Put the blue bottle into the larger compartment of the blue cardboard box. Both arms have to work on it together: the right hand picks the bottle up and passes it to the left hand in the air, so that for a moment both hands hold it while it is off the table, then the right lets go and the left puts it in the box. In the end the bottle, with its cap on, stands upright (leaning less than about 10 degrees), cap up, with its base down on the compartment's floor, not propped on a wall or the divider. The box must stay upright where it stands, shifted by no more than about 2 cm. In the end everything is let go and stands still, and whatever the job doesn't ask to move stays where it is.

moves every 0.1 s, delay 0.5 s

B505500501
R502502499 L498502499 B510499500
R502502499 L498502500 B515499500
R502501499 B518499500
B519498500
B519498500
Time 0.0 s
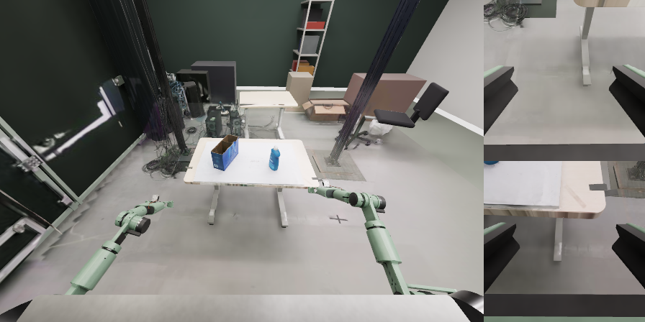C542 R611691407501568573600499499077e614645268 L388704391500570572600502498077e385646253 E500541

B519498500
B520498500
B520497500
B520497500
B520497500
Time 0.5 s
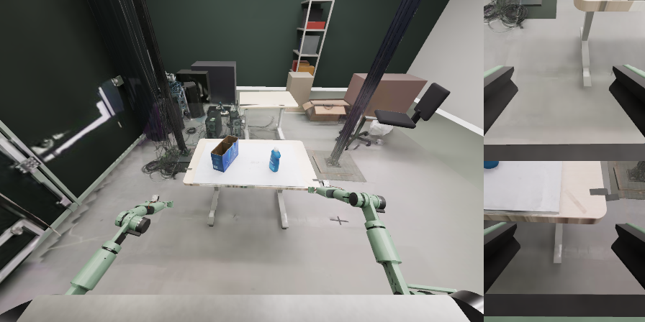C541 R609691406502568573600499498076e611645267 L386704393501570572600502497077e382646254 E500541

B519497500
B519498500
B519498500
B519498500
B520497500
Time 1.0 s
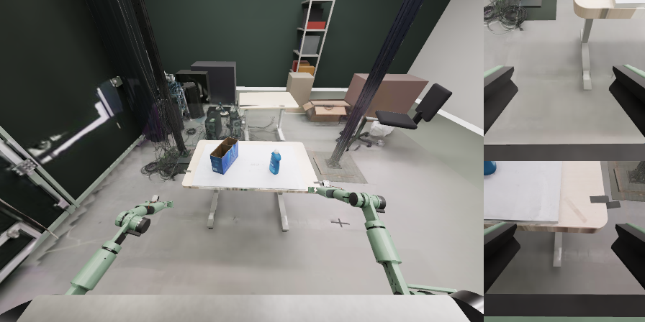C541 R611690406502568573600499498076e613644267 L388704392501570572600502497077e384646254 E500541

B520497500
B520497500
B519497500
B519498500
B519498500
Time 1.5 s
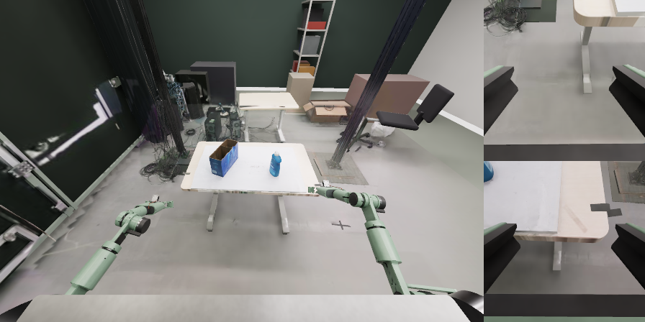C542 R610687404502568573600499499076e613641265 L387701389500570572600502498077e384643250 E500541

B519498500
B520498500
B520497500
B520497500
B519497500
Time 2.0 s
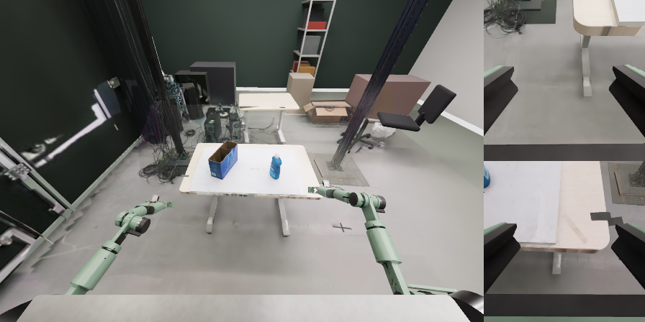C541 R613688411502568573600499498076e615642272 L390702397501570572600502497077e386644259 E500541

B519497500
B519498500
B519498500
B520498500
B520497500
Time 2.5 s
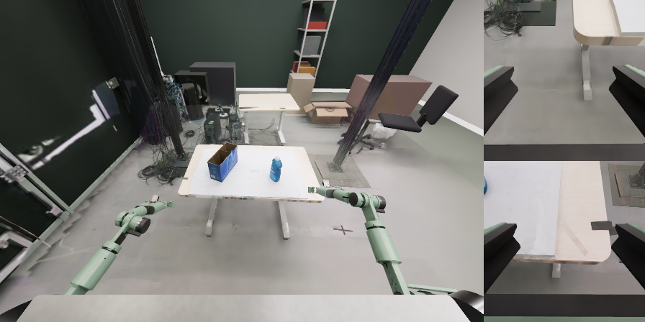C541 R608690409502568573600499498076e611644270 L385704394500570572600502498077e382646256 E500541

B520497500
B519497500
B519497500
B519498500
B519498500
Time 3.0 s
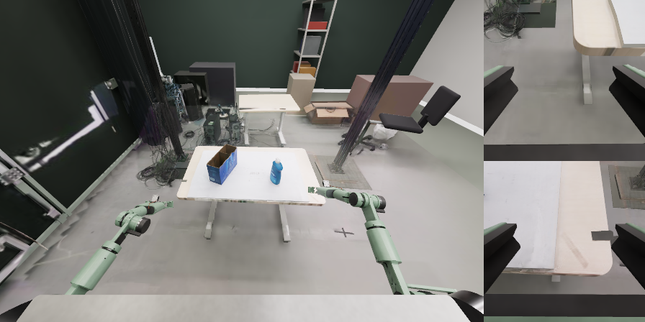C541 R608692406503568573600499497076e609645267 L385705394501570572600502497077e380647256 E500541

B520498500
B520497500
B520497500
B519497500
B519498500
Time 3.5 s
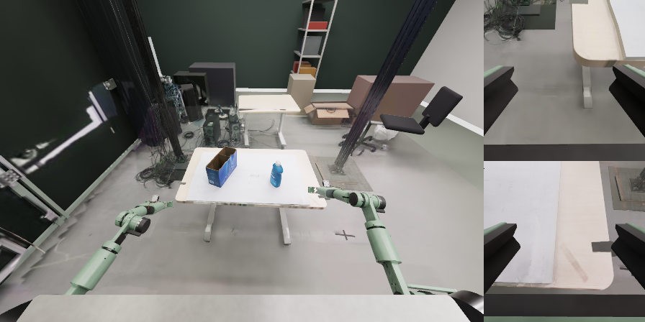C541 R612690409501568573600499499076e616644271 L389704393500570572600502499077e387646255 E500541

B519498500
B519498500
B520497500
B520497500
B520497500
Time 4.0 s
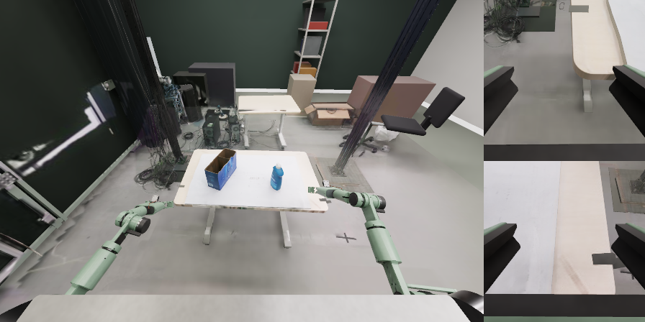C542 R612695402501568573600499499076e615649264 L389708386500570572600502499077e386650248 E500541

B519497500
B519498500
B519498500
B519498500
B520498500
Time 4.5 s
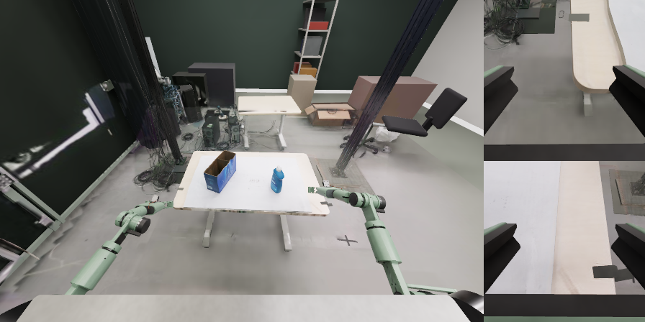C541 R612693406502568573600499499076e614647268 L389707392500570572600502498077e385649253 E500541

B520497500
B520497500
B519497500
B519497500
B519498501
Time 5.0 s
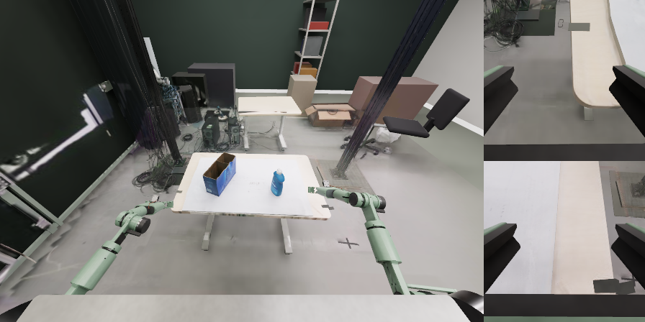C541 R611689407502568573600499499076e613643269 L388703393500570572600502498077e384645254 E500541

B519498500
B515498500
B510498500
B505498500
hold
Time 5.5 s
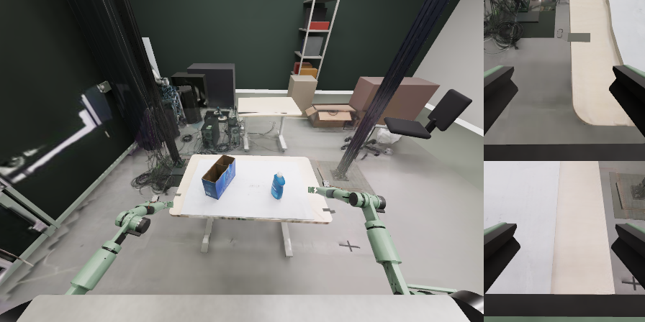C541 R612690406503568573600499497076e613644267 L389704394501570572600502497077e383646255 E500541

hold
hold
R495499498502499500500 L504495501
R490498496503498501500 L507491502499500500500
R482498493505496501500 L514484504498501500500
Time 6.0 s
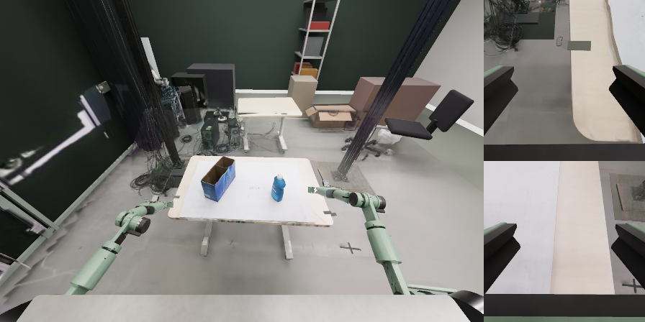C542 R610691405502568573600499498076e611645266 L387705393501570572600502497077e382646255 E500541

R475496490508494501500 L520479506498502500500e497498515
R466494486511492503500 L527471509497502500500e498497522
R460493484513491503500 L533465510496502500500
R453492480515489503500 L537457513496502500500
R448491478517488504500 L541454513496502501500
R453493479515489503500 L544452514496503500500e512488550
R458493482514490502500 L544452514495503500500e511484554
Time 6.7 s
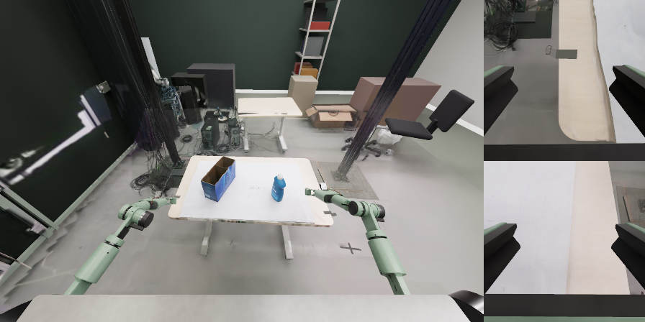C542 R601689402495560580600501505076e613646258 L394698394502572569600501496077e383646260 E500541

R465494486511492502500 L542452515495503501500
R472494489509493502500 L543450515496503500500
R481495492507495501500 L543450515496503500500
R488497495505497501500 L543451514496503500500e522466553
R494499498 L544450514496502500500e520461552
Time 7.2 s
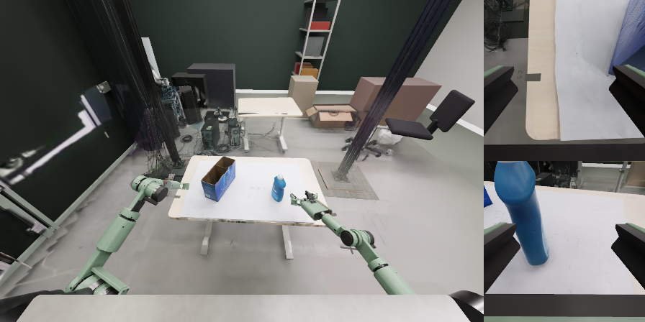C542 R574684392475534591597503526076e623645243 L415675400504578562600501491077e391642281 E500541

L542450515495503501500
L539455513496503500500
L536459511497502500500
L529467509497502500500e514463528
L524472508498502500500e507467523
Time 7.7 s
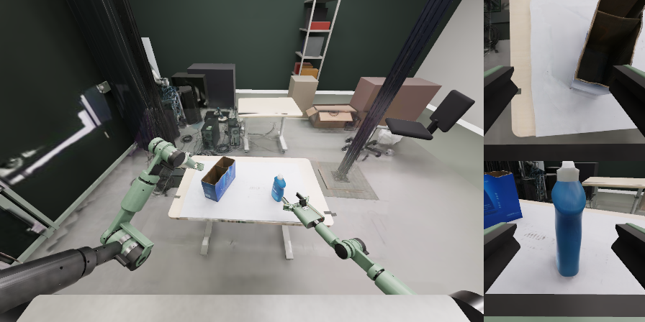C542 R562682387465521591593501536076e631643246 L438649407507584554599501486077e403628309 E500541

L516480506
L510486504499500500500
L505494501
L502498500e496497503
Le495498502
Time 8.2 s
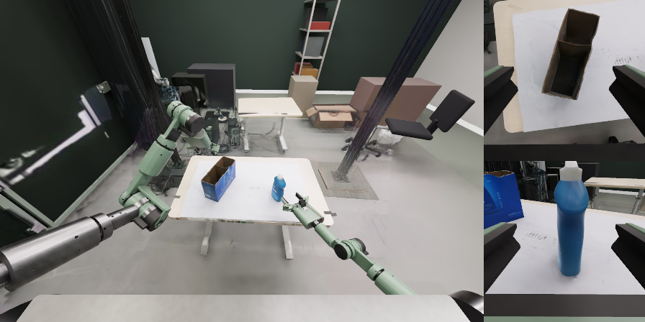C542 R562682387465520591593501536076e632643246 L457628413508587548598500482077e415608327 E500541

hold
hold
hold
hold
hold
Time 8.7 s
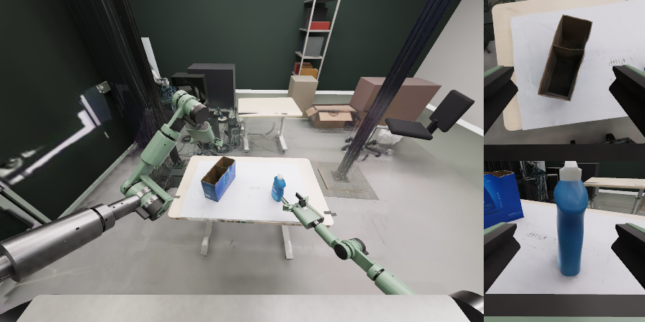C542 R562682387465520591593501536076e632643246 L460624414508588546598501482077e417601331 E500541

R499504504500499499500
R499509508499498499500
R499516517500497500500
R497522523500495500500
R494522528500495499496
R494521531501496499500
R490514530501497499495
R489509527
